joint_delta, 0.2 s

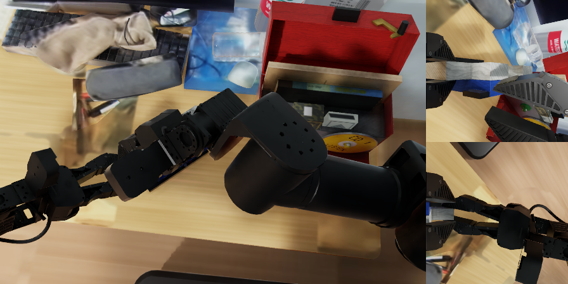R joints -55 -12 71 -112 16 43 75, 320 211 194, -6 53 -85, 70 63 34, 28. L joints -26 96 -78 -120 54 -15 -5, 337 243 96, 55 -61 -58, -74 -67 0, 26. Camera 155 49 835, 33 4 -94, 11 -99 0

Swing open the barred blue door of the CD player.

R507496501507499493492501 L500500500500500500500474
